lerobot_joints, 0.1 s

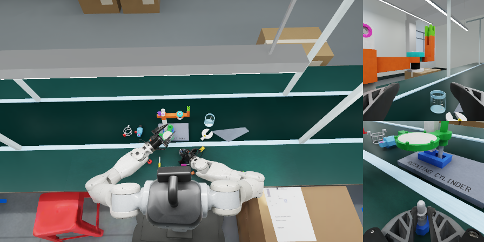R joints -64 -45 11 -97 47 0 -21, 396 -23 31, 68 54 -49, 62 -78 0, 13. L joints 66 -44 -29 -86 -49 -34 -12, 478 43 208, 63 -76 15, -77 -64 0, 69. Camera -152 -30 1395, 50 0 -86, -2 -100 -1
{"right_j1.pos": -64.2, "right_j2.pos": -45.3, "right_j3.pos": 11.0, "right_j4.pos": -97.2, "right_j5.pos": 47.4, "right_j6.pos": 0.0, "right_j7.pos": -21.1, "right_grip.pos": 16, "left_j1.pos": 65.7, "left_j2.pos": -43.9, "left_j3.pos": -28.8, "left_j4.pos": -86.2, "left_j5.pos": -48.7, "left_j6.pos": -33.5, "left_j7.pos": -11.9, "left_grip.pos": 84}

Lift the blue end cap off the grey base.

{"right_j1.pos": -64.2, "right_j2.pos": -45.4, "right_j3.pos": 10.9, "right_j4.pos": -97.2, "right_j5.pos": 47.6, "right_j6.pos": 0.5, "right_j7.pos": -21.2, "right_grip.pos": 0, "left_j1.pos": 65.7, "left_j2.pos": -43.9, "left_j3.pos": -28.8, "left_j4.pos": -86.2, "left_j5.pos": -48.7, "left_j6.pos": -33.5, "left_j7.pos": -11.9, "left_grip.pos": 84}
